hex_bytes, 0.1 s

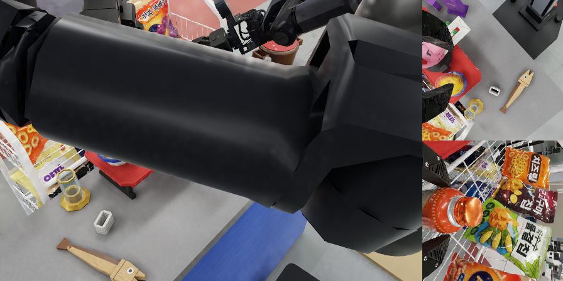R -98 633 949, -90 42 -8, -8 0 100, 75. L -150 419 514, 0 100 0, -99 0 -13, 59. Camera 726, 0 71 70, 100 0 0

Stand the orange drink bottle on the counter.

800800800800800800A368008008008008008005B6
